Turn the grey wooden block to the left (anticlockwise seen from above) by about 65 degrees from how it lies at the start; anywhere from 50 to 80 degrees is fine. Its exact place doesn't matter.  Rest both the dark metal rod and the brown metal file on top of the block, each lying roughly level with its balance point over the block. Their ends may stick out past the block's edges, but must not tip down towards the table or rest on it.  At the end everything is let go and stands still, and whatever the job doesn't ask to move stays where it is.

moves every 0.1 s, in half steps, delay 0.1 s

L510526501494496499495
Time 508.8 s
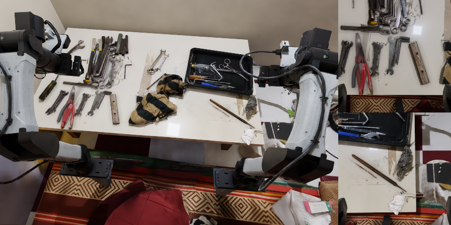C561 R601641357507586550600497492098 L419640375503587549600502490098

L521554503488492500495
L529574504484488500490
L531576504486484500492
L525568503488482500500
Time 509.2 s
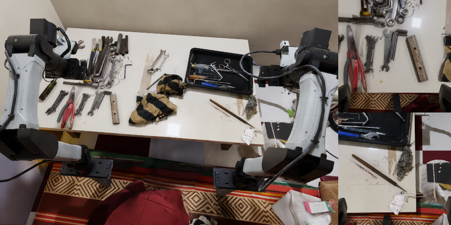C561 R601641357507586550600497492098 L423650375503591541600501491088

L523568503486480500492
L525568505486480500492
L527570507486480500500
L527574505484480500492
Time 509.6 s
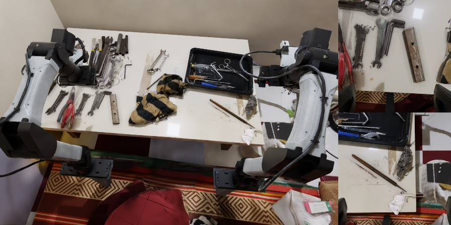C561 R601641357507586550600497492098 L428662375501594533600500497079

L527576505484480500493
L525574505484482500500
L527574505484482500492
L529576506484482500492
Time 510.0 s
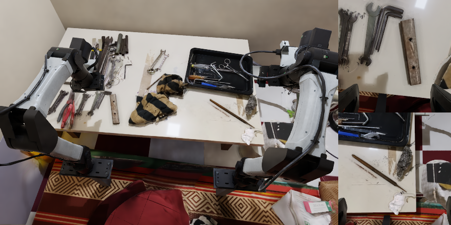C561 R601641357507586550600497492098 L433675376499597523600500504071

L529574504486482500500
L529576504484482500492
L529570502486482500492
L527564503486484500500
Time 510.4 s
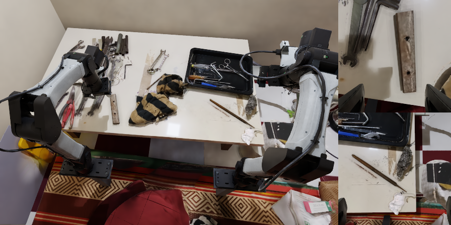C561 R601641357507586550600497492098 L437688376498599514599500511060

L520550501490486499500
L518540502492488499494
L518534502494490499494
L518532502494492499500
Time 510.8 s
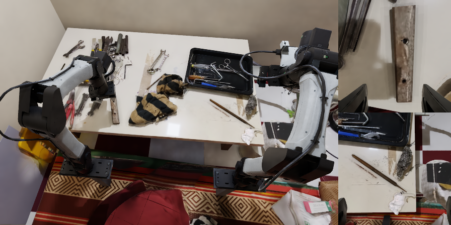C561 R601641357507586550600497492098 L440696377497600507599502516054

L516528500494492499500
L514524500496494499500
L514522500496494499500
L514522500496496499500
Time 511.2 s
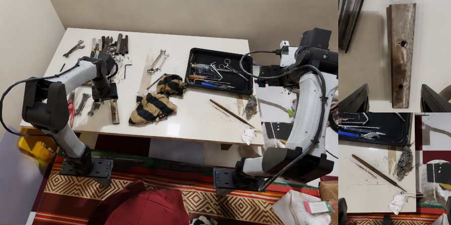C561 R601641357507586550600497492098 L441700377496600504598503519053

L514522500496496499500
L514520500
L512514499
L510510499
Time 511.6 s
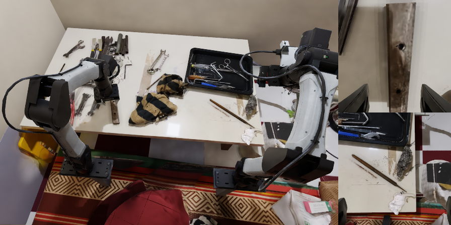C561 R601641357507586550600497492098 L442703377496600503598504520053

L510506499
L510506499
L510506499
L508506499
L506506497
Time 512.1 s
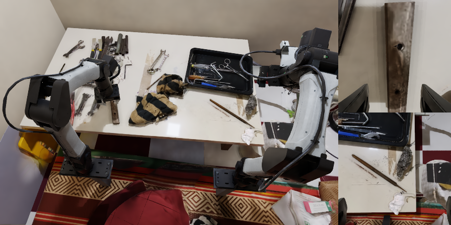C561 R601641357507586550600497492098 L442703377496600503598504520053

L504504498
hold
hold
hold
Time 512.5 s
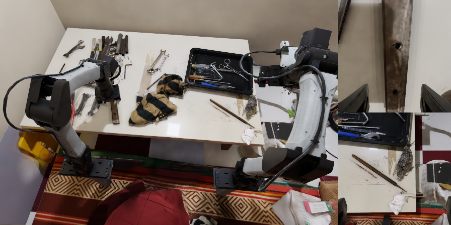C561 R601641357507586550600497492098 L443704377497600502598503521053

hold
L500510502
L500522504502502498500
L500530502
L498528498
L498516498
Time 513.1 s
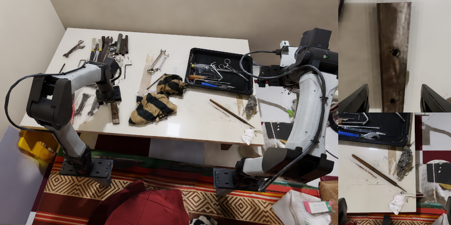C561 R601641357507586550600497492098 L443707378498600504598502521053

L498514500
L498514502
L496516500
L496516499
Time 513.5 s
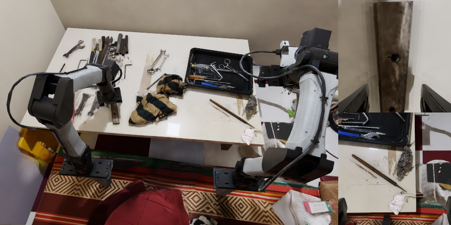C561 R601641357507586550600497492098 L444710378498600503598501521053

L496516499
L496516500
L496512500
L496506500
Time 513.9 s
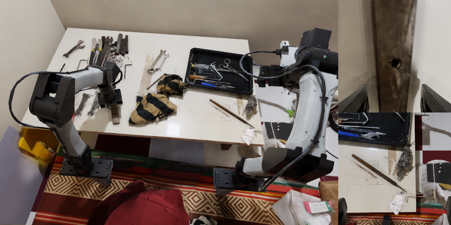C561 R601641357507586550600497492098 L443713377498600503598502521053

hold
hold
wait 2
L498498500500504500460
L500498500500504500460
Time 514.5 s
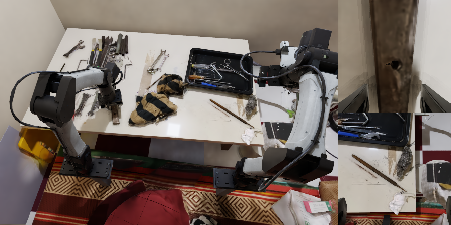C561 R601641357507586550600497492098 L443713377498600503598502520043

L500498500500502500467
L500498500500502500471
L500498500500500500471
L500498500500500500471
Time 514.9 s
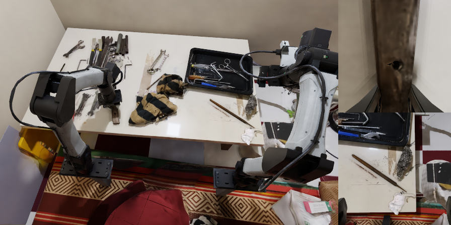C561 R601641357507586550600497492098 L444713377498600503598502519029

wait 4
L500466500
L500434500
L498422500506484497490
L501418508516468496490
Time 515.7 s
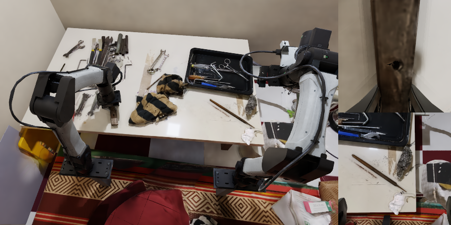C561 R601641357507586550600497492098 L443711374496600497598504519029

L496440497516452496490
L493460491512442497490
L488478481508438497490
L484492470502436498490
